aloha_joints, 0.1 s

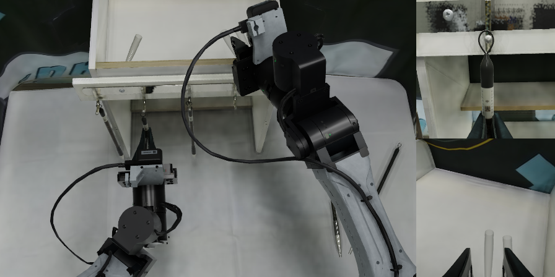R joints 24 120 141 -42 0 0, 531 -58 407, 85 39 -36, 41 -91 0, 26. L joints -38 97 46 62 -40 8, 425 112 266, 99 6 14, 6 -100 -2, 7. Camera 79 3 1058, 39 0 -92, -1 -100 0
[-0.657, 1.691, 0.804, 1.074, -0.706, 0.138, 0.07, 0.427, 2.091, 2.461, -0.737, 0.000, -0.001, 0.27]

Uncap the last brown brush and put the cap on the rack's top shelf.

[-0.653, 1.711, 0.830, 1.064, -0.707, 0.138, 0.00, 0.427, 1.926, 2.325, -0.761, 0.002, -0.005, 0.33]
